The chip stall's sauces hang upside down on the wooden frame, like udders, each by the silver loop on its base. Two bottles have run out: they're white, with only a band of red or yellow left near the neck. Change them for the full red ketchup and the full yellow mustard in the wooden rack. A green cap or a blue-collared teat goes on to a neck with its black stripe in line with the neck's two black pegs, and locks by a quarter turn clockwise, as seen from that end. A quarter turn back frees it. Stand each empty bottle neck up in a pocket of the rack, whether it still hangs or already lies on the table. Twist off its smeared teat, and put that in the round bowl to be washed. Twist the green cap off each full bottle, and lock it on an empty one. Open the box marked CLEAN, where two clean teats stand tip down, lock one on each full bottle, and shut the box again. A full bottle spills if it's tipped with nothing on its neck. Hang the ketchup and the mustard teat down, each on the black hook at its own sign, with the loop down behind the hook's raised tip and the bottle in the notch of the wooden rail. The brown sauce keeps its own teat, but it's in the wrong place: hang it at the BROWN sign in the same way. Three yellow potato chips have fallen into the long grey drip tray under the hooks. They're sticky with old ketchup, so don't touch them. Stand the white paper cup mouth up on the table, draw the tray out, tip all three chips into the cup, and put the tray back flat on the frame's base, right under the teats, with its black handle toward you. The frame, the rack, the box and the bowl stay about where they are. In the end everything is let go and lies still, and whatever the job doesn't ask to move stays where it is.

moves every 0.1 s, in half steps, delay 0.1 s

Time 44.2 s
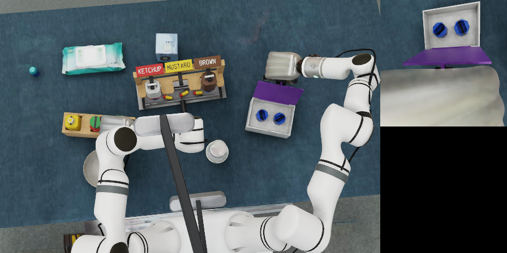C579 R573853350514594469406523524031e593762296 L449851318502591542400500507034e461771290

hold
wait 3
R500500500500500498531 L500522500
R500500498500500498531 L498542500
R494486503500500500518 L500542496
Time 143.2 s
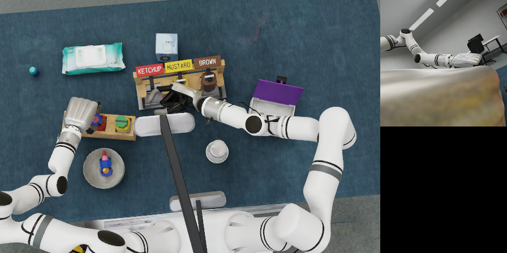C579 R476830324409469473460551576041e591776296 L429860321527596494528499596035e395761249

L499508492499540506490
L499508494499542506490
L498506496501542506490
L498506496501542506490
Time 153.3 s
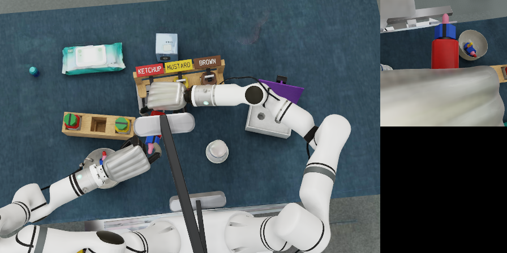C579 R479835317476580445403483518044e589787294 L471811292528582550593464507053e397743239

R505510511539496493490
R505510509539496495490e514496495
R505512509539496495490e514496495
R503512508539496495490
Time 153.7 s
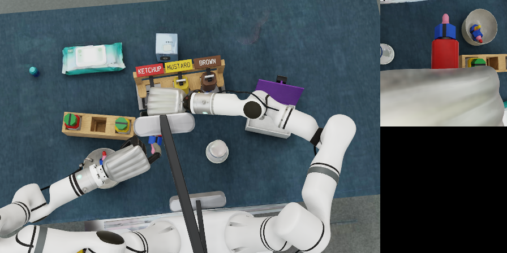C579 R480838318481593468402483510044e591784294 L471811292528582550593464507053e397743239

R501512510539496495490
R499512508541496496490
R499512506541496496490
R499510508541496496490
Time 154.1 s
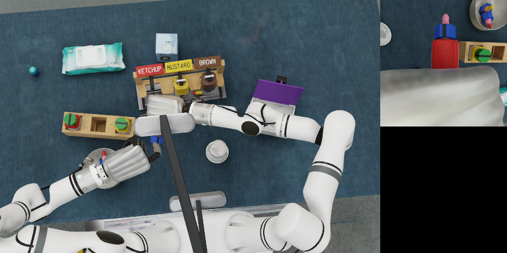C579 R480841319484599495401484502044e590778296 L471812292528582550593464507054e397743239

R499512512540496498490
R497512508538496497490
R496514504536498497490e467506509
R494514503536498499490
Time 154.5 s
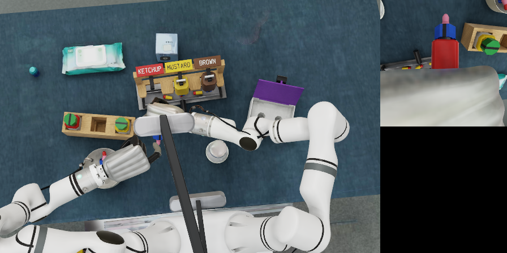C579 R480843322487596524401488495044e583772299 L471812292528582550593464507054e397743239

R493516505536498499490
R491514507536496499490
R491512509536498499490
R493512511538498499490
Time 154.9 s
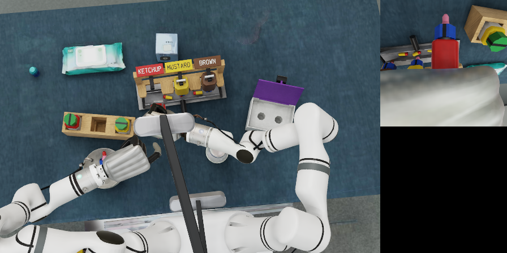C579 R478846324488586549401491490044e578779299 L471812292528582550593464507054e397743239

R495516510536498501490
R495512514538498499490
R493512513538500499490
R493510513536500501490e492558479
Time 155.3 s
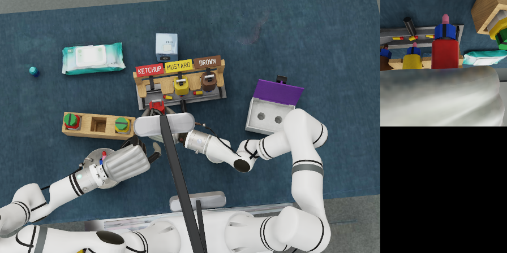C579 R477849326488570570401496487044e575788297 L471812292528582550593464507054e397743239

R495508512530500501490e496550480
R497504512524500500490
R495502512524500500490
R495502510526500500490
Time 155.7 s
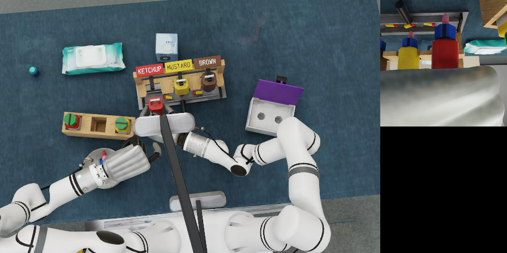C579 R476851329488555582401499486044e572797294 L471812292528582550593464507054e397743239

R495502510526500500490
R497500506516500499490
R498500502506500501490
hold
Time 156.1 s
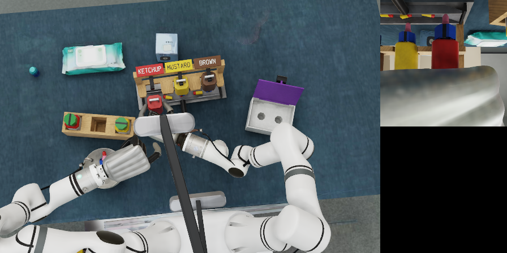C579 R476851330488546588401501486044e570801292 L471812292528582550593464507054e397743239

hold
R500496500
R500496500
hold
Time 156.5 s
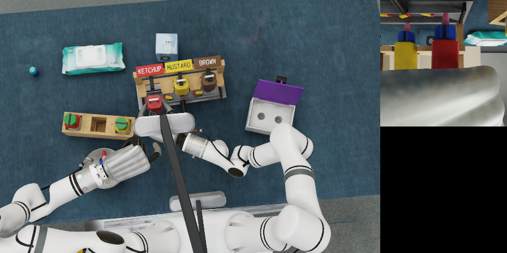C579 R476851330488545588401500486044e570801292 L471812292528582550593464507054e397743239

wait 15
R499502516502500498490
R497504532506500497490
R494504542504500496490
R491502537
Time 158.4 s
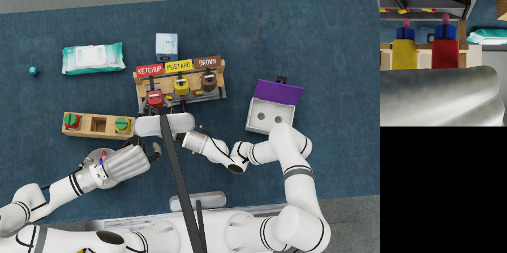C579 R476852336489544589401502487044e568800292 L471812292528582550593464507054e397743239

R492498523
R494498520
R494500520
R494500522
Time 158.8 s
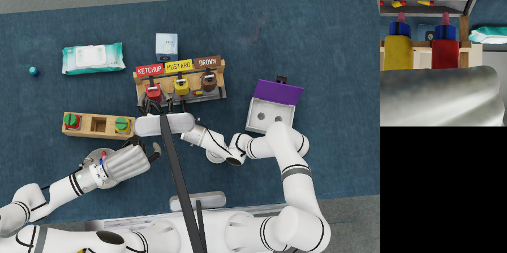C579 R475852341489544589401502487044e566799293 L471812292528582550593464507054e397743239

R495500516
R495500508
R496508502
R496514500
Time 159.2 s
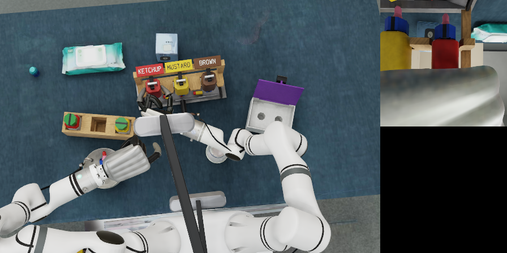C579 R474852343489544589401502487044e565799293 L471812292528582550593464507054e397743239

R496516498
R498512498
R498506498
hold
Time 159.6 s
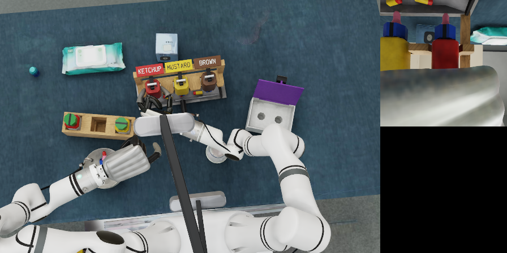C579 R474854343489544589401502486044e564801292 L471812292528582550593464507054e397743239

hold
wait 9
R500500500500500500525
R500500498500500500525
R501494488500500500521
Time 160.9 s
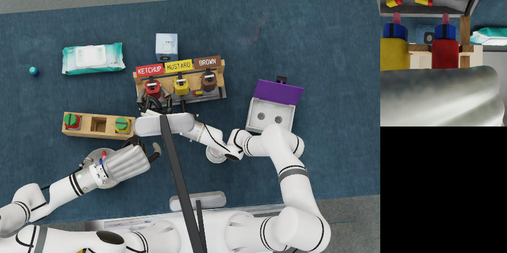C579 R474854343489543589401502487055e565801292 L471812292528582550593464507054e397743239

R502490476500500500506
R508482461
R511476449
R523482446484492495521
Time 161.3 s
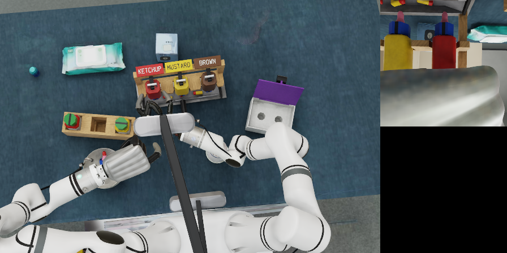C579 R475850335489542590401502486058e569797293 L471812292528582550593464507054e397743239

R535490449471484489521
R552496457473484488511
R558502455479486490505e566446508
R560506455481486490500e564454500
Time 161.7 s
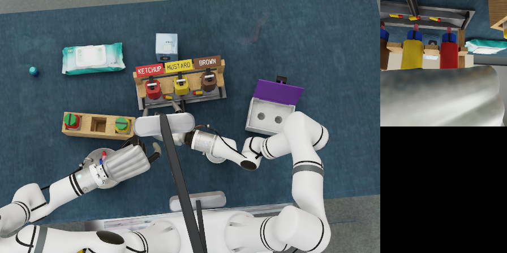C579 R483848325482559579403504475075e579787297 L471812292528582550593464507054e397743239

R562508457483488490500
R562508457485488491500
R562512455485488491500
R543506474493494493500
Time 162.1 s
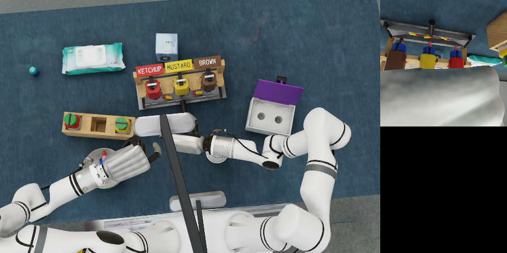C579 R495849316479569569406505466075e588778296 L471812292528582550593464507054e397743239

R542508476490494495500
R553510465486490495500
R564514460487488493500
R543508474490494495500e525480490
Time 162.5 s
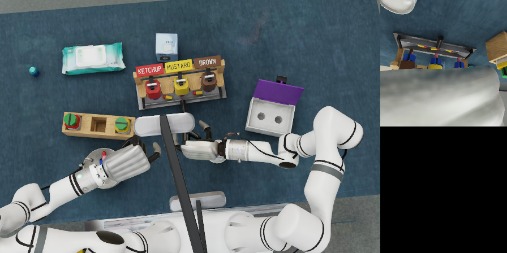C579 R504851309477576561409505460075e593772296 L471812292528582550593464507054e397743239

R542510476491494493500e523482490
R553514467487490493500
R564518462485488491500
R542512478491492493500
